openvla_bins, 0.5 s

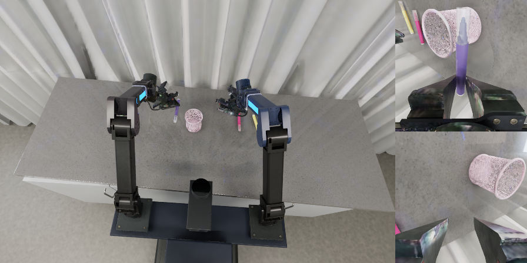R 120 -104 1058, -48 15 86, -85 -30 -43, 40. L -106 -133 1067, 65 17 74, -76 25 60, 14. Camera 1015, 1 -45 -89

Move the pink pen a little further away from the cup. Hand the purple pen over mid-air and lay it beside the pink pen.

87 123 105 131 87 150 122 152 123 119 125 152 112 0
